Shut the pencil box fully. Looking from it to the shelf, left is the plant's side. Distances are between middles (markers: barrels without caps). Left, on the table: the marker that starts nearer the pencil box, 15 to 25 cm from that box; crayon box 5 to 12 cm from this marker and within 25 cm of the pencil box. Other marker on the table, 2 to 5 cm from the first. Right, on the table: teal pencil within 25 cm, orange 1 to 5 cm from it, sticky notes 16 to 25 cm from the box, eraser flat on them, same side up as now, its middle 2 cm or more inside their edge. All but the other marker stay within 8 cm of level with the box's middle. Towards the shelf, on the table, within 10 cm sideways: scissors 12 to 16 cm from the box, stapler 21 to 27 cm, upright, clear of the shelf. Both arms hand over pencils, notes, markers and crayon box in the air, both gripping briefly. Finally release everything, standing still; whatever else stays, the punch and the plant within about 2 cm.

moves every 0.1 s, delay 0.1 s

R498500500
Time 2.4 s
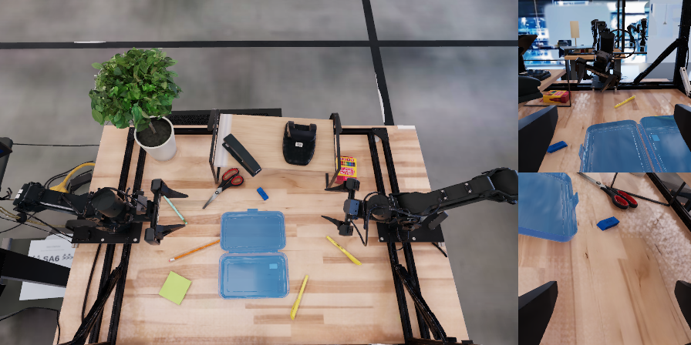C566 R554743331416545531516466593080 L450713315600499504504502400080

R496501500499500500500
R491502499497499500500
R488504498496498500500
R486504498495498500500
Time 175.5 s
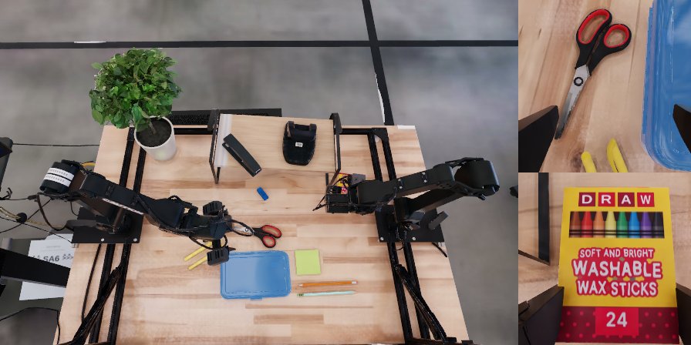C566 R579757344506587549599501487064 L482740304556583507517497402079

R498494487 L514494503502504494500
R497494487 L514494504502504494500
R497494487500499500490 L514493504502504493500
R498494487 L513493504502504493500
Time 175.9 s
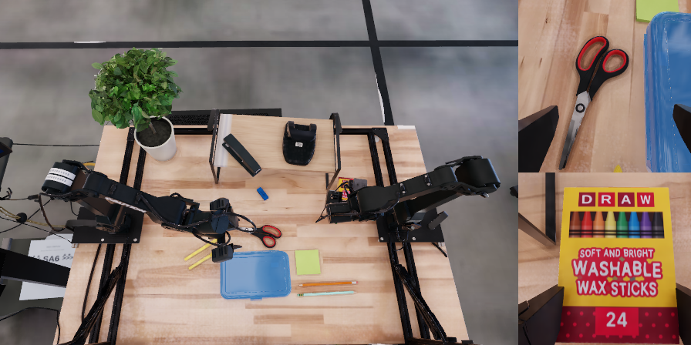C566 R579754339505587549599502488064 L487738305563578506511498401079

R496495487500497500490 L513494504502504494500
R495496486500496501490 L513495504502504494500
R495497486500497501490 L514494504502504494500
R494497487500497500490 L512494504502504494500
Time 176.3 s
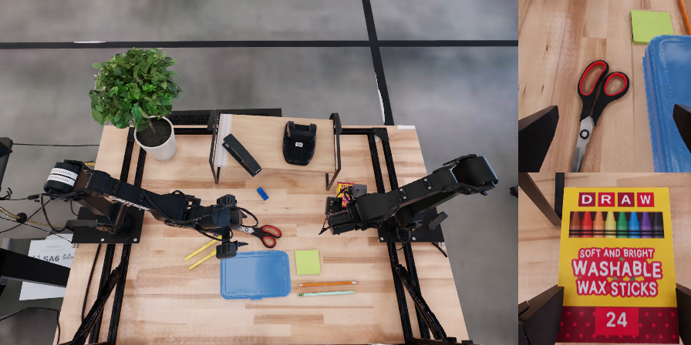C566 R577753333503587550600501492064 L493736307570572504506500400079

R494497488500496500490 L508496502501503496500
R493498488500494500490 L505498501
R492498488500494500490 L503499501500500499500
R491498489500493500490 L502499501
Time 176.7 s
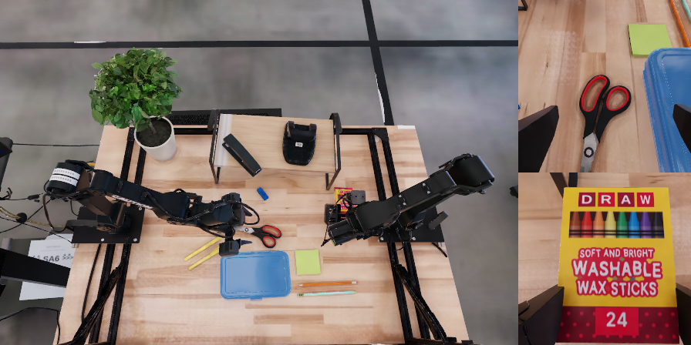C566 R575752328500587550600501499064 L495735308573568502502501400079

R489498489500492501490
R489498489500492501490
R489498489500492500490
R489499490500493500490
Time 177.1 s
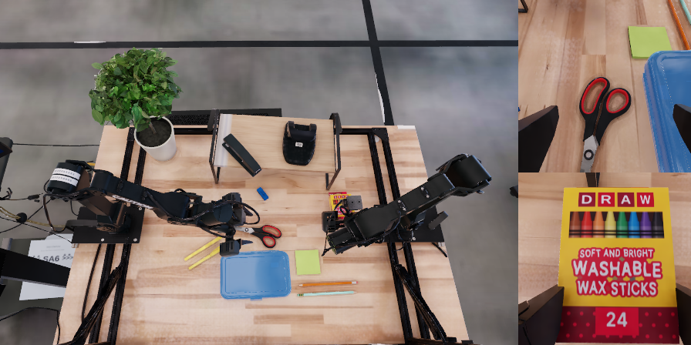C566 R571751324495587549600501509064 L496734308573568502502501400079

R488499491500491500490
R487499492500490501490
R486498492500489501490
R487498493500490500490
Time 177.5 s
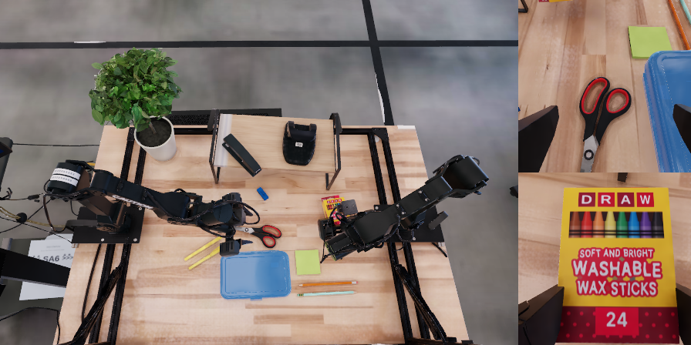C566 R566751320489587548598501521064 L496734308573568502502501400079

R487498493500490500490
R486498493500489500490
R486499494500489500490
R485498494500489501490
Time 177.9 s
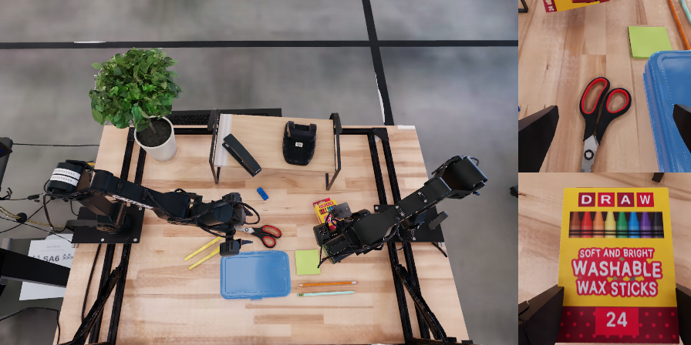C566 R561751318482587546593500536064 L496734308573568502502501400079

R485498495501488501490
R485498495501488501490
R486498495500489500490
R485497495500489500490
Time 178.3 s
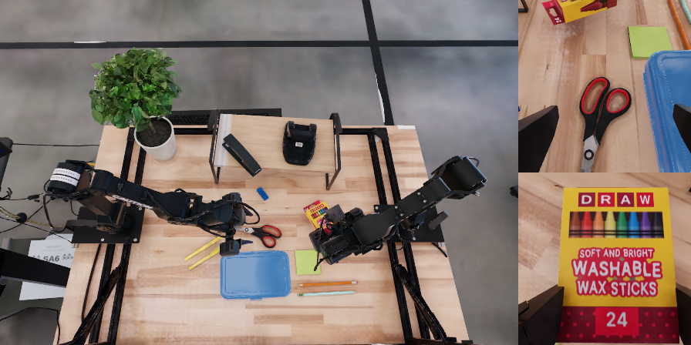C566 R555750315475587543586500550064 L496734308573568502502501400079

R485497495500488500490
R485497496500488501490
R485498496500489501490
R486498496500489500490
